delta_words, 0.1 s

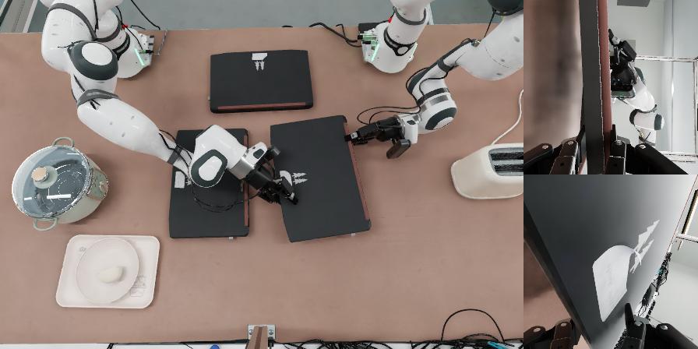R 74 979 255, 74 46 -49, 55 -84 3, 47. L 271 959 469, -97 1 -26, 1 -100 -4, 28. Camera 1052, -2 94 34, 100 2 0

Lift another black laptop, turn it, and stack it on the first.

R right 3 up 28 away 7 tipnear 2 close 38 L right 3 up 5 near 1 tipnear 5 close 28
